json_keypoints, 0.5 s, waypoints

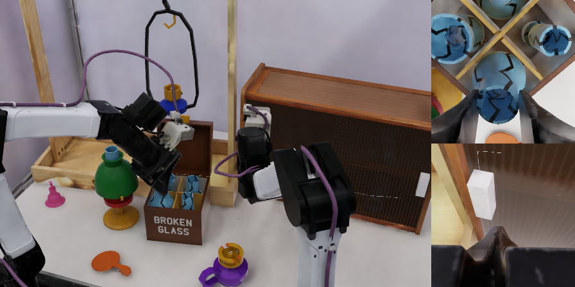R 448 -77 178, 97 19 -17, 20 -98 0, 0. L 291 109 150, 46 -31 -83, -55 -83 0, 33. Camera -545 -301 884, 79 26 -55, 31 -95 0
{"right": {"points": [332.5, -100.5, 198.3, 446.5, -67.5, 177.8, 450.4, -87.1, 177.7]}, "left": {"points": [235.6, 146.4, 249.9, 276.5, 87.0, 150.4, 306.0, 131.2, 150.3]}}

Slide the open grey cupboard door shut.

{"right": {"points": [332.6, -99.9, 198.6, 446.7, -67.4, 178.0, 450.5, -87.0, 178.0]}, "left": {"points": [236.4, 147.3, 229.2, 284.6, 96.1, 130.7, 301.6, 121.6, 130.6]}}
